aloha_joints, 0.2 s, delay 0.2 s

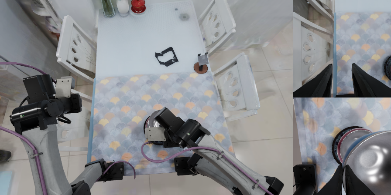R joints 43 63 59 -72 -8 -47, 135 -70 193, 8 27 -96, 100 0 8, 4. L joints 13 75 91 -78 5 11, 282 279 317, 47 1 -88, 1 -100 -1, 29. Camera 55 -5 885, 36 -1 -93, -7 -100 -2
[0.230, 1.313, 1.593, -1.362, 0.096, 0.196, 0.33, 0.751, 1.106, 1.028, -1.252, -0.147, -0.815, 0.05]

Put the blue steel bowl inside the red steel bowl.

[0.230, 1.313, 1.593, -1.362, 0.096, 0.196, 0.33, 0.765, 1.108, 1.012, -1.248, -0.124, -0.799, 0.00]
